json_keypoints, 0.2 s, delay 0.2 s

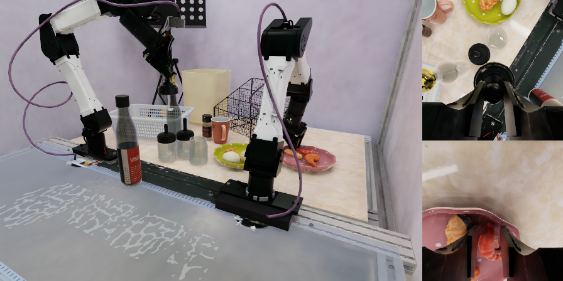R 376 -306 30, 29 22 -93, 95 -19 25, 24. L 96 40 303, 36 -61 -70, -86 -50 -1, 20. Camera -565 -474 383, 82 45 -34, 48 -87 0
{"right": {"points": [342.1, -332.8, 141.7, 355.3, -301.9, 24.4, 397.4, -310.3, 35.3]}, "left": {"points": [52.6, 113.9, 387.2, 78.5, 30.2, 302.7, 113.4, 50.5, 302.9]}}

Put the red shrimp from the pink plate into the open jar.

{"right": {"points": [340.5, -333.2, 153.8, 368.9, -303.5, 40.6, 387.8, -307.4, 46.1]}, "left": {"points": [52.6, 113.7, 387.9, 87.3, 35.2, 303.4, 104.6, 45.3, 303.5]}}
